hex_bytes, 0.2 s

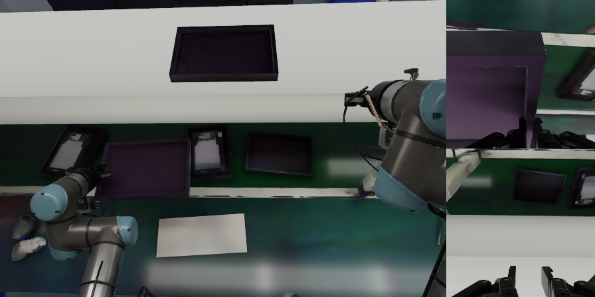R 297 535 469, 2 71 71, -100 0 3, 34. L -454 861 477, -3 71 70, -100 0 -4, 11. Camera 1223, -4 84 53, 100 5 0

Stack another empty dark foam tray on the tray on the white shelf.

8008008008008008009D36DE6DE5778137FD811FFF
